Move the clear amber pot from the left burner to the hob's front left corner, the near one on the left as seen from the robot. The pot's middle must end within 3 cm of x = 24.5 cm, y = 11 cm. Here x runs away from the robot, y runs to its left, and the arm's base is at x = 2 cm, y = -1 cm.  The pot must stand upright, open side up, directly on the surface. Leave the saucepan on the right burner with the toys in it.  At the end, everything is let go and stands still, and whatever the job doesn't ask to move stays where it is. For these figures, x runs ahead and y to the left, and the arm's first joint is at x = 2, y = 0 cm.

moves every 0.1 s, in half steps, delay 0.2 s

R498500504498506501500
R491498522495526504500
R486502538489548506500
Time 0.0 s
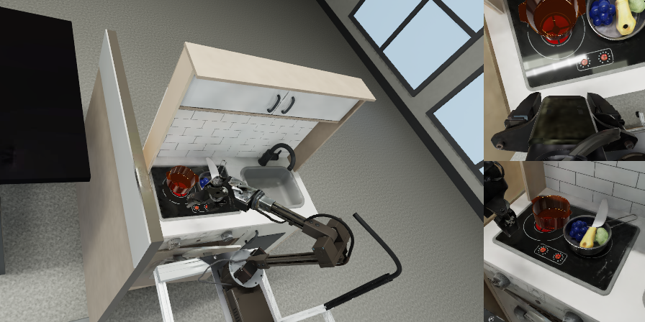C542 R553682378491597524401495484056

R482510556483568508500
R482516569480580507500
R487522578479586506500
R492528579481584505500
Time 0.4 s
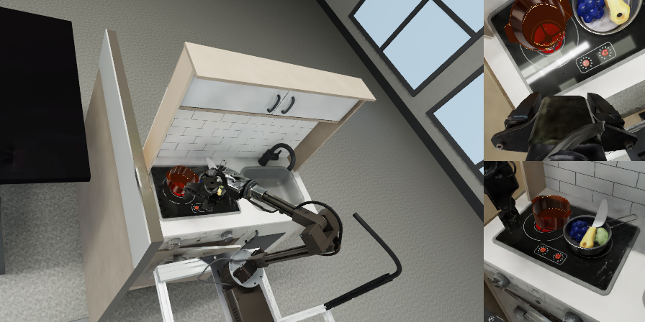C542 R549684385494599516404490526056

R499530571482576503500
R502526559486560501500
R504516542493538500500
R505506524497518500500
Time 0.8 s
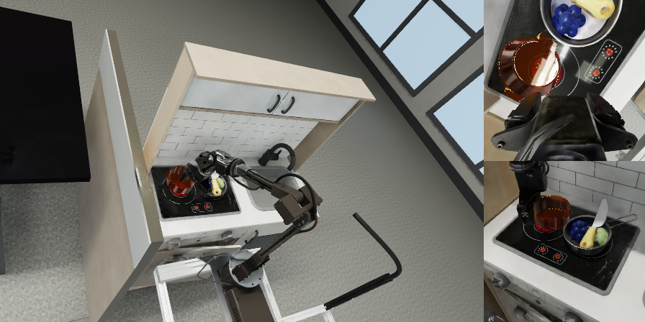C542 R547690398497600505429494570056

R504498512500508500500
R503494510
R502494509
R502494509
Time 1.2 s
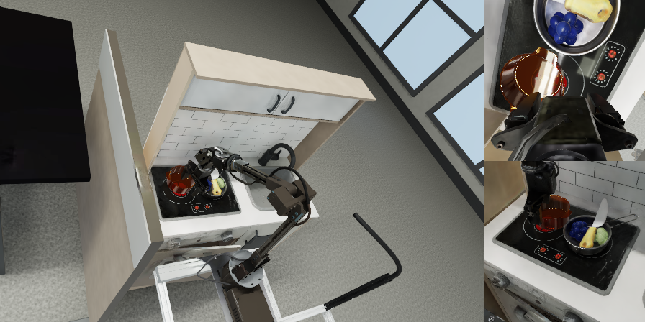C542 R547691399498600503433496574056

R502494509
R502498506
R502498503
hold
hold
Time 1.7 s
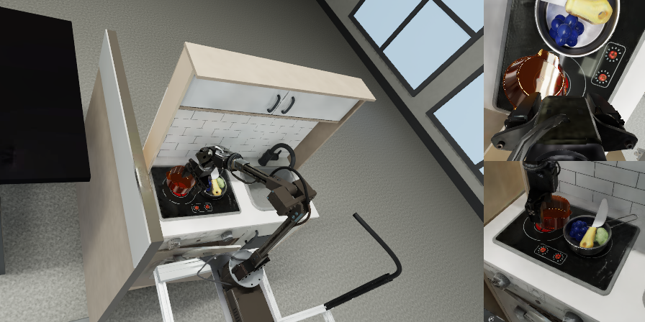C542 R547691400497600504435495576056

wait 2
R503516500500500500494
R507530500500500500494
R507534500
R505530496500500500493
R502524496500500500493
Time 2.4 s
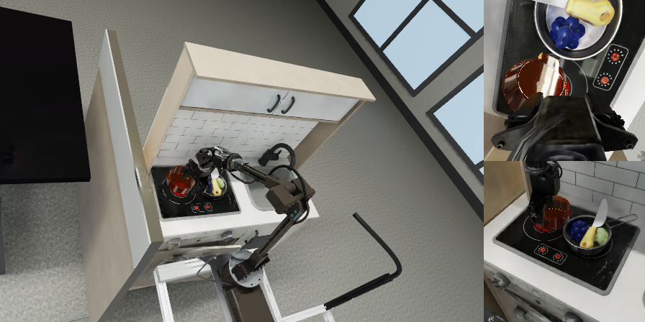C542 R548694401497600504436495577051

R500520497
R500520500
R499520498
R500518497
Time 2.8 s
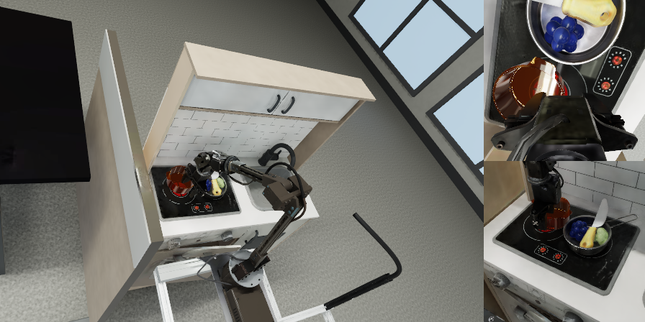C542 R548698401498600504436495577044

R500518497
R500512497498500501460
R499506498498500501460
R500502500501500502470
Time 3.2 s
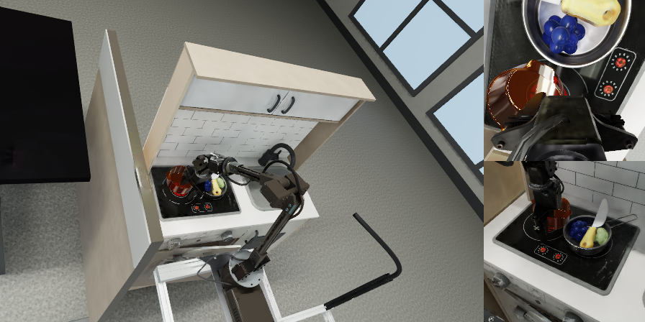C542 R548700401498600504436496577031

R499502498501498502489
R499504498
hold
R500502497
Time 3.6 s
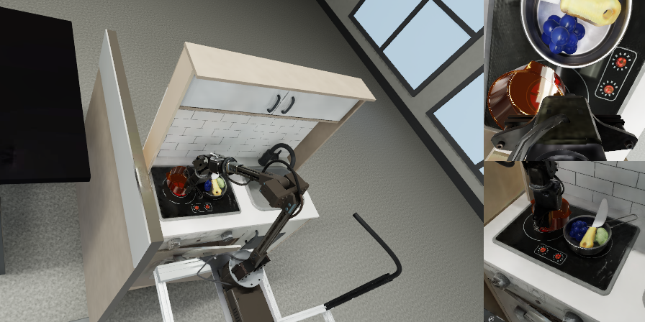C542 R548700401497600504437495577004

hold
hold
hold
hold
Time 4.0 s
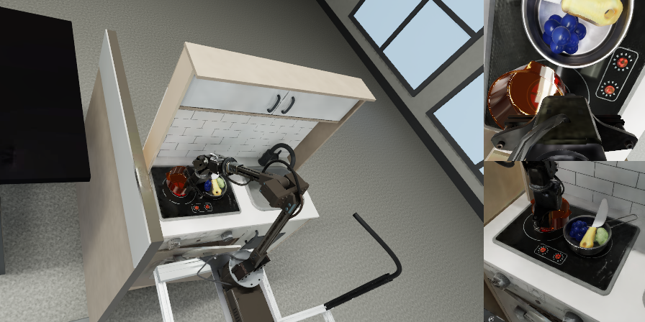C542 R548700401497600504436495577004

R496466491
R491432484500498497497
R491444492
R490470503
R495488504
R497490502
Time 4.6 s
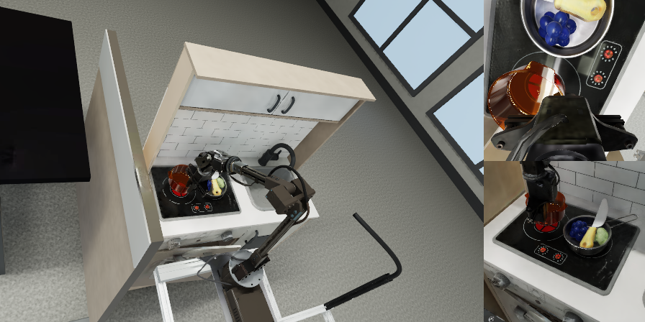C542 R548694398498600502436497577004

R497490502
R496490505
R497494502
R498496501
hold
